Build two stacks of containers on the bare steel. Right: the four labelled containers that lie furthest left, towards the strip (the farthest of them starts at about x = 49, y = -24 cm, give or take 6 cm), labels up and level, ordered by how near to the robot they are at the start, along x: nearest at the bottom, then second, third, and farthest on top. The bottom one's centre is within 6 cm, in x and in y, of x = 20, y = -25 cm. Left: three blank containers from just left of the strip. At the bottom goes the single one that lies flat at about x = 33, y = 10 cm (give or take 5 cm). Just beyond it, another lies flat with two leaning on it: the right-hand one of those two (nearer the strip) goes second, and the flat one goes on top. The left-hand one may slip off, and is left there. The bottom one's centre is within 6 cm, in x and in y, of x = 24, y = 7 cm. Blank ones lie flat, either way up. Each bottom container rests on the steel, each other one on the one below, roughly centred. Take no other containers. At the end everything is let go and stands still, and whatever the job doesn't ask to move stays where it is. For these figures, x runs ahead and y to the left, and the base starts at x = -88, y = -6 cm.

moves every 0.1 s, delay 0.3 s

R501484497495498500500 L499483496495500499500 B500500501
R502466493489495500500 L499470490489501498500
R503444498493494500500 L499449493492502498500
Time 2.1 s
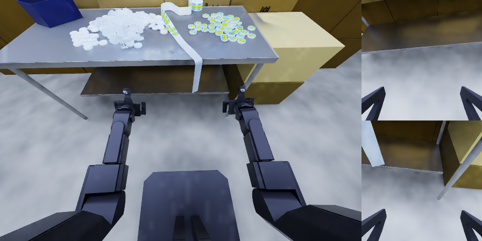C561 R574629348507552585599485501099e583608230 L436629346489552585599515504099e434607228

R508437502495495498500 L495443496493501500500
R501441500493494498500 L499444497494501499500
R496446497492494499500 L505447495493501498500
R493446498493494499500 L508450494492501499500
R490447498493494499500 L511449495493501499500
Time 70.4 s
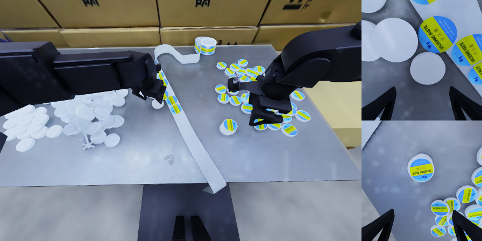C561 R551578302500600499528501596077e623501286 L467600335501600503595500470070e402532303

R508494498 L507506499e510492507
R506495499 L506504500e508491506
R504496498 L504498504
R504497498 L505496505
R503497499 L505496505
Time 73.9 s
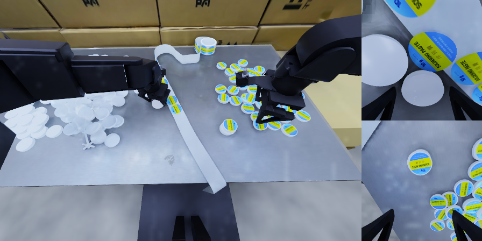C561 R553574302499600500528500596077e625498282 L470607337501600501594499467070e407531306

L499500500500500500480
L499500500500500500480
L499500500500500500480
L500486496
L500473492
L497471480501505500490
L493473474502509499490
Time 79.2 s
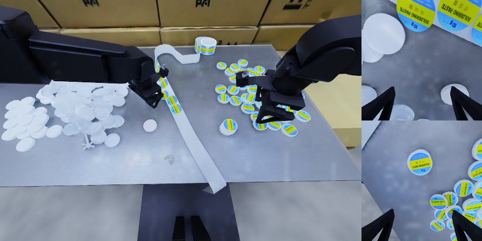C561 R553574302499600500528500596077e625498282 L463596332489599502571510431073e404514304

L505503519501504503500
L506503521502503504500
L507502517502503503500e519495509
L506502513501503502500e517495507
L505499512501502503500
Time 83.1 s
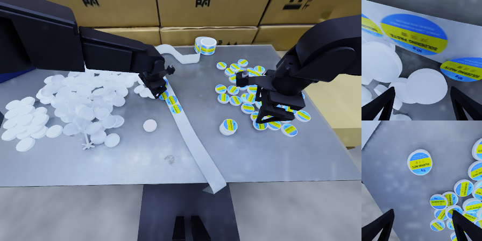C561 R553574302499600500528500596077e625498282 L463605351477597508559520422073e419515312

L498501498
L498500499
L498500499
L498500500
hold
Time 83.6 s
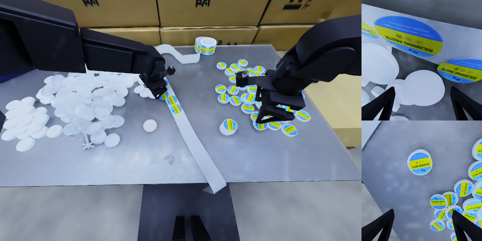C561 R553574302499600500528500596077e625498282 L463605351477597507560520422073e419516312

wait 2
L499501500500500501460
L499501500500500501460
L500501500499500500474
L501501500499500500480
L500501500500500500480
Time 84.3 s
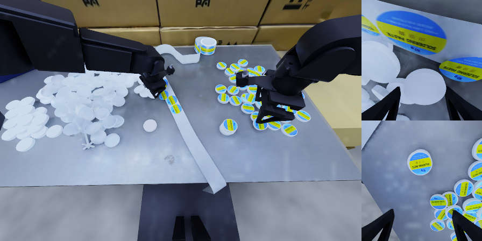C561 R553574302499600500528500596077e625498282 L463605351477597507560520422055e418516312

L500501500500500500480
L500487496
L501473492
L502471480501495497490
L504473473503490494490
L504486472500494494490
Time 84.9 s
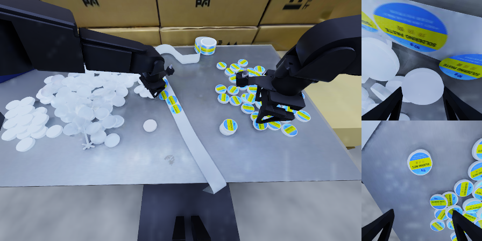C561 R553574302499600500528500596077e625498282 L462604349476597505560519423052e418515312

L505491469499495494490
L505491466500490494490
L504492471500494495490e489494493
L505498469499495494490e490499494
L502500466500490495490
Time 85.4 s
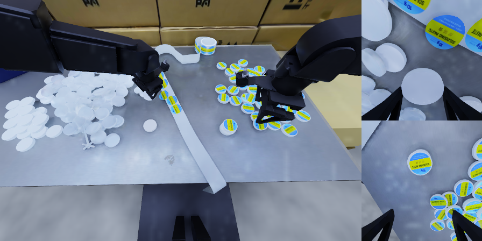C561 R553574302499600500528500596077e625498282 L462596338482598503575516436052e410512308

L501500471500494496490
L504504470499496495490
L504505471500492494490
L503506469499493494490
L502506473499495496490
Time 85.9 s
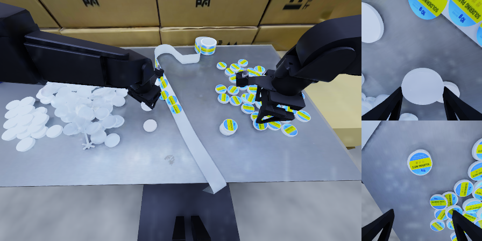C561 R553574302499600500528500596077e625498282 L463596325489599502586510450052e404514304

L504504480499497496490
L503504484499498496490
L501503488500497497490
L501502489500498498490
L502501490500499498490
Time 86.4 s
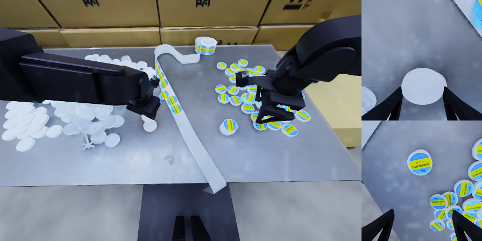C561 R553574302499600500528500596077e625498282 L464600314496600501592504461052e400521302

L502501490500498498490
L501502491
L502502490500499498490
L501500494
L501498495
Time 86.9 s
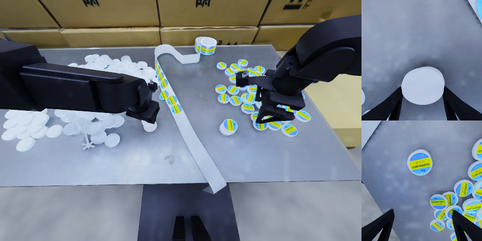C561 R553574302499600500528500596077e625498282 L464602310498600501594502466052e399525301

L500497499
L500497499
L500497499
L501497499
L501498500
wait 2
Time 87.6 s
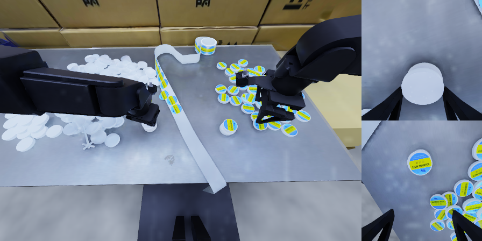C561 R553574302499600500528500596077e625498282 L464602308500600501594501467052e398527300

L500503501
L500506501
L500508502
L499509501
L499507500
L499504502
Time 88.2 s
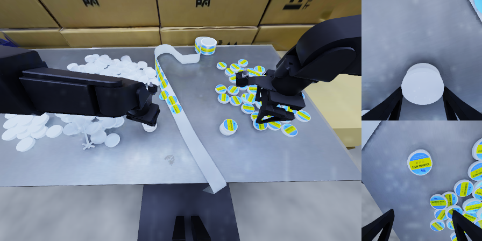C561 R553574302499600500528500596077e625498282 L464603308501600501594500466052e398527300

L499504502
L499504502
L499504502499499501526
L500503501499500500526
L500502501500500500521
hold
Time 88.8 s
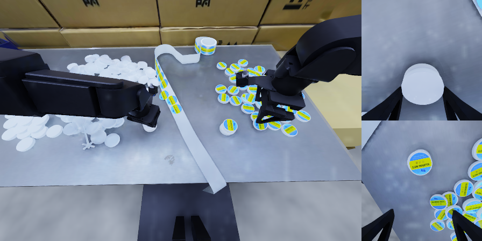C561 R553574302499600500528500596077e625498282 L464604308501600501594500467054e398528300

hold
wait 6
L501494500
L501488500
L501479502
L502471503
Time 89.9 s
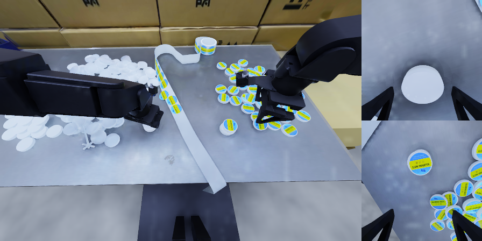C561 R553574302499600500528500596077e625498282 L464604308501600500594500467076e398528300

L500474517505493499496
L496483529507485499500
L495491535508482499500
L494494538508481500500
L495500534506481500500
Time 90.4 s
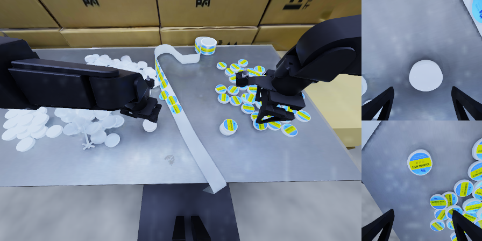C561 R553574302499600500528500596077e625498282 L463596311499600502597501474074e398525300

L498501534506482500500
L500503534506482499500
L500504536506482499500
L499507533505483499500
L500518530506486500500
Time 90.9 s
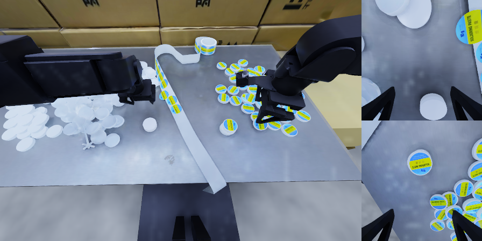C561 R553574302499600500528500596077e625498282 L458595329495599515600503509073e398529300

L503512516503492500500
Re500498502 L504497502
R501498498 L504501508502496499500
R500492498e498499507 L503494511503497499500e505500501
R500493502e498497506 L505494505
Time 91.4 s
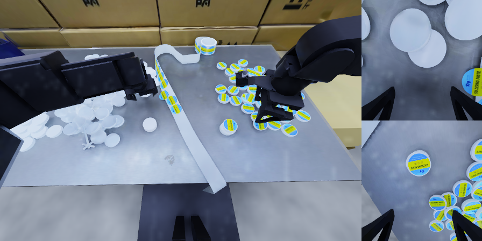C561 R553575302499600501528499596077e625498282 L456602341491598520595503532073e402539301

R500497501e498498507 L506493501
R501498501e500494504 L506484501
Re500495504 L505483504
R500495496e498496507 L504495508502497500500e507499501
R500490504 L503493511504498501500e507501500
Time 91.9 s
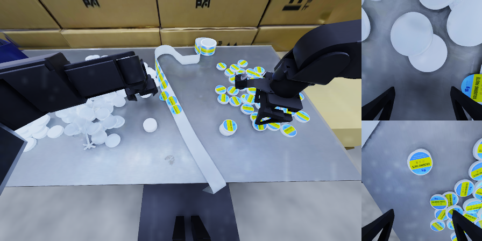C561 R554576302500600501528499596077e625499282 L456603342491598520593501536073e403541301

R500493496e499490503 L506493493495498498500e504489501
R501488501e497486504 L505488505502499500500e505487502
R502489501e499485501 L506477508503499499500e503480504
R500492503e499491502 L505481511503498500500
R501495498e499494502 L505486510502497500500e506481506
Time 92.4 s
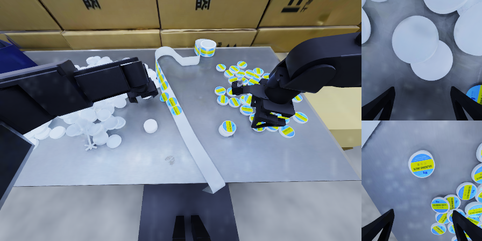C561 R557584294499600500526500596077e629507277 L458612335488597520591503541073e408548292

R500493503 L502484520506497501500e506487505
R500498501 L502494512502496500500
L504498509503496500500
L505498509502497499500
L504495510e505503501
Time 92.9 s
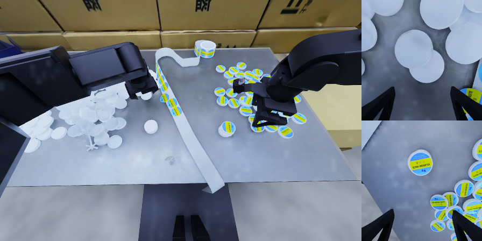C561 R562576296499600501527500596077e634499279 L462603341487596523589501546073e413537296

L505495505
L508496501
L507498499
L506497500
L507497501
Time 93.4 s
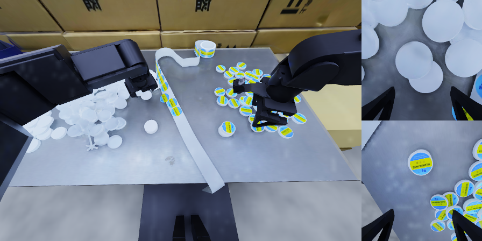C561 R562576296499600500527500596077e634499279 L461603344486596525587500550073e414537296

L506498500
L503498501
L501498500
L500498500
L500498501
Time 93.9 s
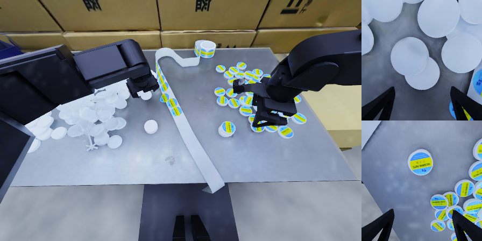C561 R562577296499600500527500596077e634499279 L463603344487596524587499549073e415537296

L500498500
L500498500
L500498501
L500498500
L500498500
L500498501
hold
L499503500
L499508500
L498511500
L496512500
L497509500e502513497
L497509500e502514497
L503513493497499498500
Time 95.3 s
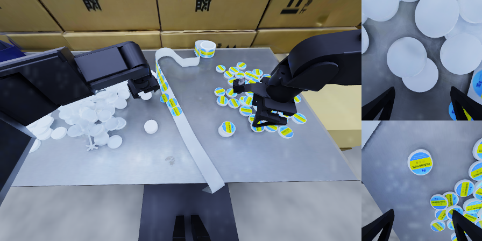C561 R562577296499600500527500596077e634499279 L464605344488596525587498549073e415538296

L502510499
L501504502
L499503500
L500502499
L500502499
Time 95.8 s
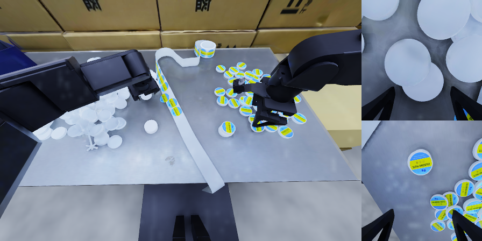C561 R562577296499600500527500596077e634499279 L462609345487596525587499549073e415543295

L500502499
hold
hold
hold
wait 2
L500499500500500500460
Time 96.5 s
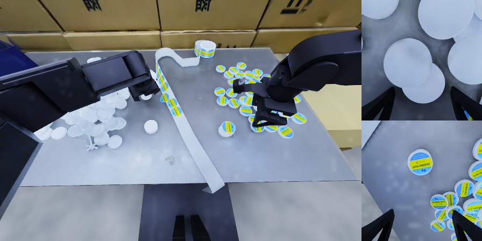C561 R562577296499600500527500596077e634499279 L462610344487596524587499550073e415543295

L500499500500500500460
L500499500500500501474
L500498500500500501482
L500498500500501500482
L499498500500500500482
L497498501
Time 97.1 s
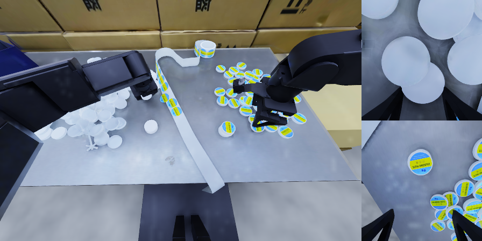C561 R562577296499600500527500596077e634499279 L463610345487596524587499550051e416543295

L498498500
L498498500
L498498500
L498498501
L498498500
L499498500
hold
L503497496
L506496492
L512494487
L518510480
L509507491
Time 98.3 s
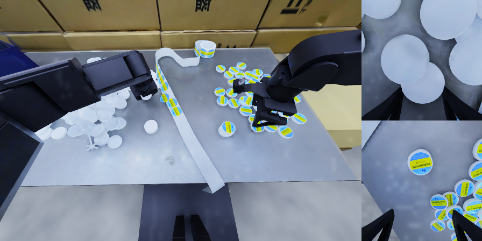C561 R562577296499600500527500596077e634499279 L462609344485596525586500551051e416543295

R501498500e498505507 L509505487496501499490
Re499504507 L509498491497502499490
R499494494496501501500e497494506 L506495489496501500490e504493500
R500486507504500500500e497486503 L507493492
R498493496e498490503 L507489493e502487501
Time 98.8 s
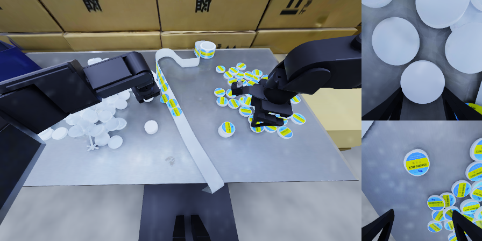C561 R562580296500600500527500596077e634501280 L465611342486595528586498551050e416545295

R500488497e496494507 L515497482496503498490e503496498
R499486501 L512498488e504498498
R498490499e495496509 L512499486497501498490e504497498
R499493500e494493510 L508497493
R501494497e494492509 L507496490497500500490e505493499
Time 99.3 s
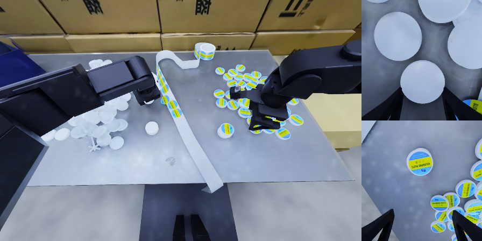C562 R557584294500600500529500596077e628506277 L460616339486595526587499549050e411549294

R500486499e495486507 L506492488496500500490e504488501
R500484501e496484506 L508489489496501499490e503487501
R500486501e496486505 L506487493e503485501
R500488502e497486505 L505485497e503485501
R500490502e498487503 L505483496e501483502
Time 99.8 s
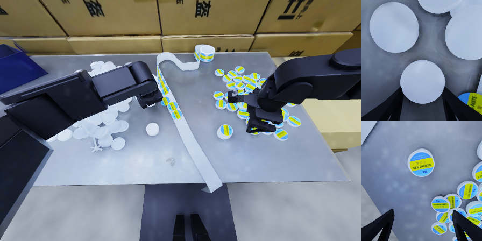C560 R556587297499600499529501596077e627508282 L461617342487595527587499549050e411551297

R500492500e495498508 L512495488499502499490e504496498
R499493500 L512499488
R498494498e494499509 L511500489498500499490e506499497
R498495500e493497510 L508494497
R500495498e494495509 L508491495e505491499
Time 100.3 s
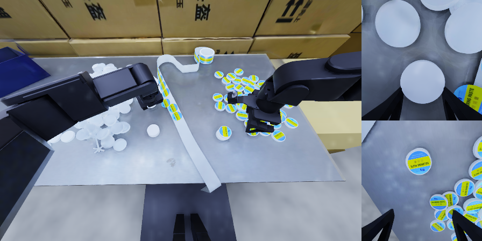C561 R558588299500600500528500596077e628509284 L462619338486596525586500550050e412552295

R498487498e494488508 L504483495e502485501
R497482502e495484507 L506482497e502484501
R496487500e495488507 L506482498e503484501
R496491499e496488505 L506480498e500482502
R497493499e496491505 L506477488500509499490e493477502
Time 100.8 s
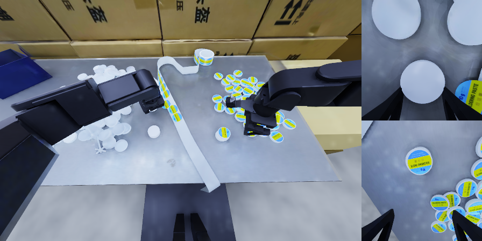C561 R559593299500600500528500596077e629513284 L464623338485596525586500551050e414556294

R498494498 L505474479500517499490e486472501
R497495500 L499476476502521500490
R497498498 L495484472501519501490
R497499498 L496489469499519501490
R497499498 L499489471500520500490
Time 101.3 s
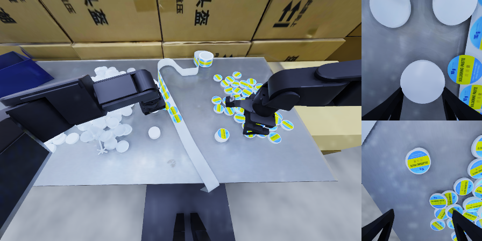C561 R559595297499600501529500596077e629514283 L467620330491596526592499538050e412553293

R497499498 L496491473501520501490e485482494
R497499498 L495494471500520501490e486486493
R498499499 L498500464498519500490
R498499499 L496501466499519501490
L496499475500517500490
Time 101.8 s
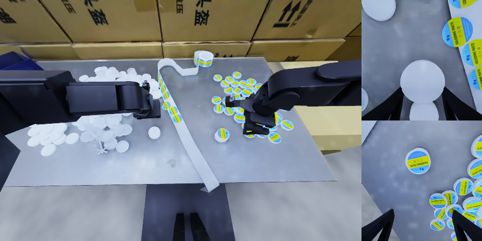C561 R559595297499600501528500596077e629514283 L467616319499595530600499505050e405541292

L495501477499515501490
L494503479499512501490
L496501484500509500490
L495501487499506501490
L496500490500506501490
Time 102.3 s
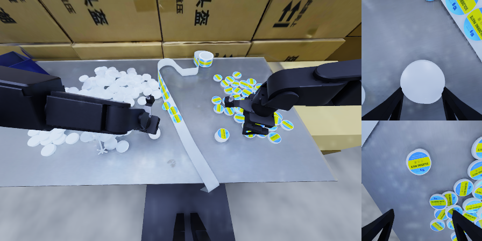C561 R558595297499600501528500596077e629514283 L468619305508596527597499474050e403535292

L497499493500505500490e495499495
L497500491500505500490e493501494
L496502489499504500490
L497504485498504500490
L497502490
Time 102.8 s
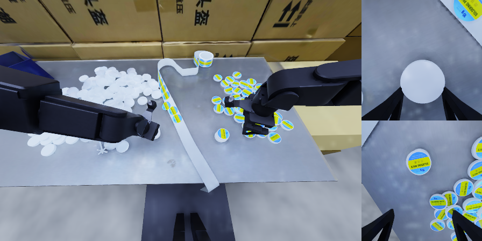C561 R558595297499600500528500596077e629514283 L467619302511596527593500462050e402534292

L498500493
L497499495
L498499495
L497500495
L497499495
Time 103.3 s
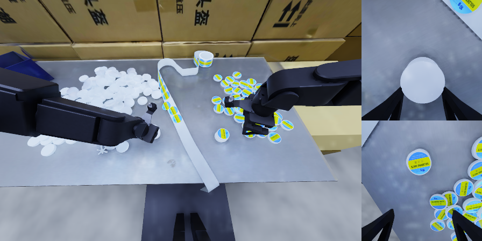C561 R558595297499600500528500596077e629514283 L467620299512596527591500459050e402534291

L498500496
L500500497
hold
hold
hold
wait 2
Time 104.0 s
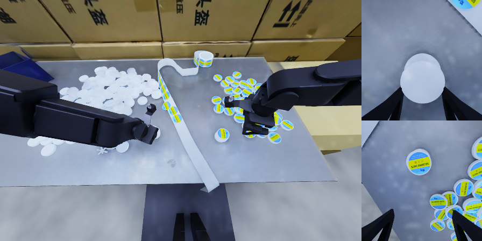C561 R558595297499600500528500596077e629514283 L467621298512596526591500459050e401534291

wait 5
L500501502
L501503503
L501505506
L502506506
L501506508e500509497
L502503507e499507498
L502502504
L501498506
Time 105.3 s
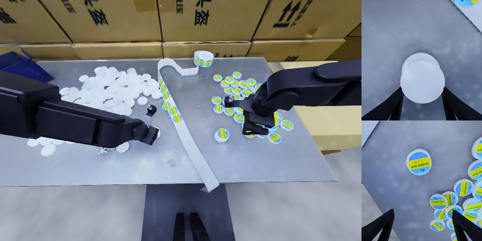C561 R558595297499600500528500596077e629514283 L467622298512596525591499458050e401535291

L500498506
L501498506500499500528
L501498506500499500528
L500498506501500500522
L501498503500500500505
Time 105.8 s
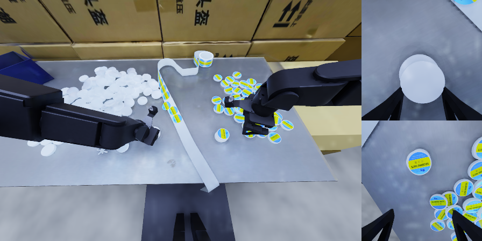C561 R558595297499600500528500596077e629514283 L468624298513596525590499457053e401538290

L500498502
L501498501
L501498501
L501498501
L501498501
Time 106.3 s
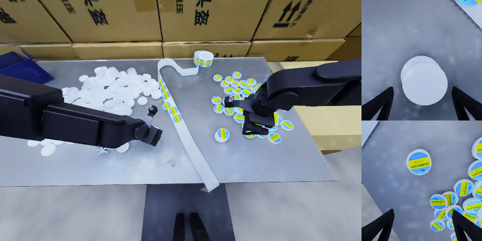C561 R558595297499600500528500596077e629514283 L467624299512596525591499458076e401537290

L501498501
L501498501
L501498501
L501498501
L501498501
L501498500
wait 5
L500493499
L500487499
L500474501
L501465499
L489455496e476473484
L473450492e462466469
L462448491502498499500
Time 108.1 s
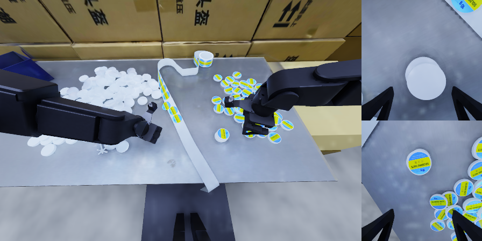C561 R558595297499600500528500596077e629514283 L468618300511596524591500458076e400533289

L464447492
L479469493
L489490495e488496485
L497503492
L498503493
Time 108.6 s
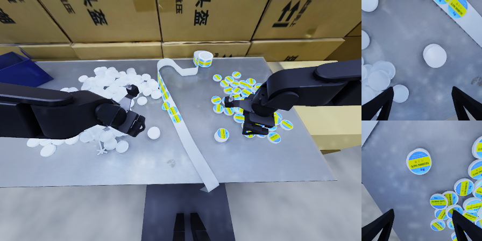C561 R558595297499600500528500596077e629514283 L457595298512596526591500458076e387517278

L497500496
L497500496
L497500496
L497500497
L498499499
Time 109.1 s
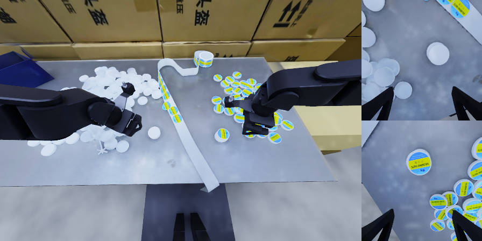C561 R558595297499600500528500596077e629514283 L456594297512596526590500457076e385516275

hold
hold
hold
hold
hold
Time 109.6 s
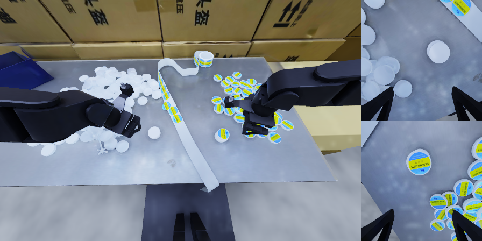C561 R558595297499600500528500596077e629514283 L455594297512596526591500458076e385516274

hold
hold
hold
hold
hold
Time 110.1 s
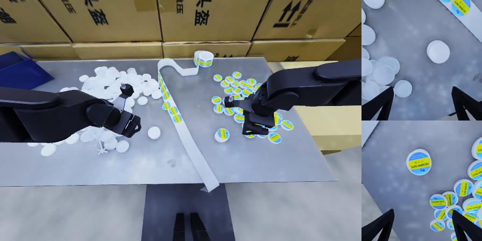C561 R558595297499600500528500596077e629514283 L455594297512596526591500458076e384516274

hold
hold
hold
hold
